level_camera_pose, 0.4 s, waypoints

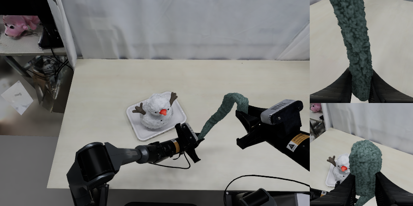R 231 485 229, -42 49 77, 87 -1 48, 21. L 182 817 270, 81 44 39, 42 2 -90, 16. Camera 958, 0 88 47, 100 0 0
R558621307458549577587499548021 L545704317581544539542502410016

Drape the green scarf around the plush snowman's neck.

R557628310460553575588498548000 L538690319578546542544509411000
